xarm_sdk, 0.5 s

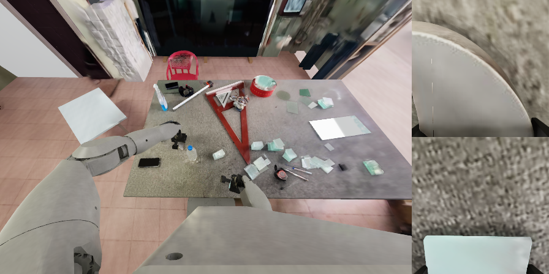R 249 -136 14, 2 2 -100, 96 -29 2, 57. L 582 269 18, -2 0 -100, 13 99 0, 65. Base. Camera 161 61 884, 47 0 -88, 0 -100 0
right.set_servo_cartesian([248.6, -135.8, 14.2, 179.1, -1.2, 73.3])
right.set_gripper_position(534)
left.set_servo_cartesian([581.8, 268.6, 18.3, 180.0, -1.1, 172.7])
left.set_gripper_position(617)
base.move(0.0, 0.0, 0.0)

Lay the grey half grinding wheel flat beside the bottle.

right.set_servo_cartesian([246.1, -130.9, 14.0, 179.7, -1.8, 73.5])
right.set_gripper_position(721)
left.set_servo_cartesian([585.3, 267.8, 16.4, 179.9, -0.5, 172.4])
left.set_gripper_position(809)
